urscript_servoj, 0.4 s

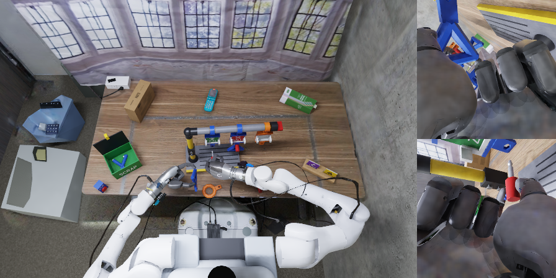R joints -28 -67 -55 -139 -110 22 1, 422 30 180, 83 21 -51, 9 -96 -25, 15, tips -49 -148 236, -47 -173 236, -21 -141 139, -5 -146 136, 10 -155 126. L joints 90 48 1 -108 -10 -28 -12, 351 131 146, -7 -93 -37, 99 -1 -15, 70, tips -55 124 231, -56 209 230, -19 148 133, 3 148 132, 18 157 122. Camera -38 34 1387, 43 1 -90, -1 -100 -2
servoj([-0.4932, -1.1638, -0.9537, -2.4257, -1.9153, 0.3879, 0.0219]) # right
rq_move(213) # right
set_thumb([-0.049, -0.148, 0.236]) # right
set_index([-0.047, -0.173, 0.236]) # right
set_middle([-0.021, -0.141, 0.139]) # right
set_ring([-0.005, -0.146, 0.136]) # right
set_little([0.010, -0.155, 0.126]) # right
servoj([1.5779, 0.8452, 0.0243, -1.8771, -0.1821, -0.4931, -0.2150]) # left
rq_move(72) # left
set_thumb([-0.055, 0.124, 0.231]) # left
set_index([-0.056, 0.209, 0.230]) # left
set_middle([-0.019, 0.148, 0.133]) # left
set_ring([0.003, 0.148, 0.132]) # left
set_little([0.018, 0.157, 0.122]) # left

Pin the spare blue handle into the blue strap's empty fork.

servoj([-0.5102, -1.1579, -0.9395, -2.4259, -1.9215, 0.3911, 0.0202]) # right
rq_move(255) # right
servoj([1.6268, 0.7591, 0.0587, -1.8846, -0.3769, -0.4563, -0.2123]) # left
rq_move(184) # left
